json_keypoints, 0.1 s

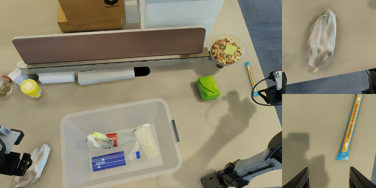R 269 -619 115, 56 1 -83, 0 -100 -1, 47. L 323 409 221, 12 -2 -99, -50 -87 -5, 98. Camera 112 30 951, 37 -14 -92, -35 -94 0
{"right": {"points": [201.4, -619.7, 213.7, 269.0, -585.0, 114.9, 269.3, -652.3, 114.4]}, "left": {"points": [307.8, 411.8, 339.6, 293.5, 358.5, 217.9, 351.7, 460.5, 223.2]}}

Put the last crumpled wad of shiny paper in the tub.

{"right": {"points": [201.4, -619.7, 213.7, 269.0, -584.4, 115.0, 269.4, -652.8, 114.5]}, "left": {"points": [316.6, 426.2, 310.0, 287.2, 375.7, 189.8, 363.0, 465.8, 191.1]}}
